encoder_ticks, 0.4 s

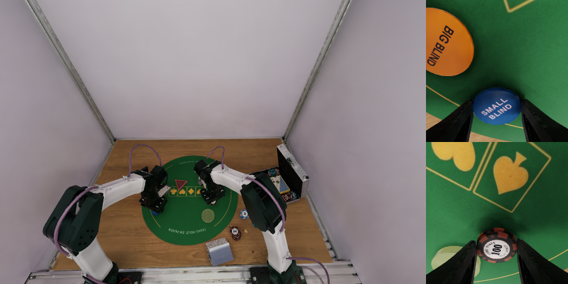R joints 38 119 87 -59 0 9, 302 -71 30, -2 -1 -100, 47 -88 0, 39. L joints -22 103 62 -51 0 4, 272 195 19, -4 2 -100, -43 -90 0, 48. Camera -64 -50 817, 69 -3 -72, -3 -100 1
2481,3402,3039,1372,2048,2155,39,1799,3223,2753,1462,2042,2089,48

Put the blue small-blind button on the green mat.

2479,3423,3053,1392,2051,2135,36,1803,3213,2744,1489,2039,2100,44
